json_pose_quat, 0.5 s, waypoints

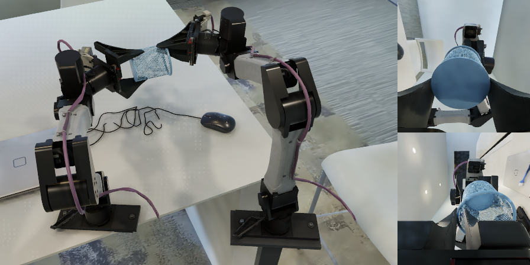R 308 80 337, 8 100 3, -1 4 -100, 11. L 279 138 296, 77 -63 -1, 3 2 100, 80. Camera -581 -61 938, 70 4 -71, 5 -100 0
{"right": {"position": [0.308, 0.080, 0.337], "rotation": [0.719, -0.694, 0.034, -0.025], "gripper": 0.011}, "left": {"position": [0.279, 0.138, 0.296], "rotation": [0.641, 0.637, 0.314, 0.291], "gripper": 0.080}}

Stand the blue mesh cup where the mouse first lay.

{"right": {"position": [0.309, 0.080, 0.337], "rotation": [0.718, -0.694, 0.041, -0.018], "gripper": 0.000}, "left": {"position": [0.279, 0.138, 0.295], "rotation": [0.639, 0.639, 0.309, 0.296], "gripper": 0.087}}
